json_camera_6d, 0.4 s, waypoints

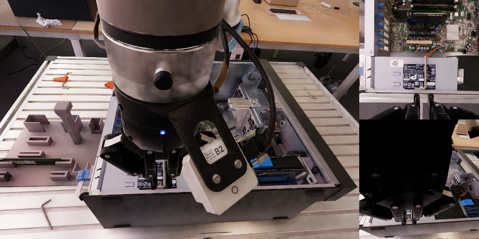R -26 82 284, -7 69 72, 99 -1 10, 15. Camera 484, 7 -68 -73
{"arm": {"position": [-0.026, 0.082, 0.284], "rotation": [-0.081, -0.727, 0.682, 0.994, -0.013, 0.105], "gripper": 0.015}}

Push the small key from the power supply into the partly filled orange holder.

{"arm": {"position": [-0.025, 0.087, 0.322], "rotation": [-0.018, -0.727, 0.686, 0.998, 0.033, 0.061], "gripper": 0.014}}
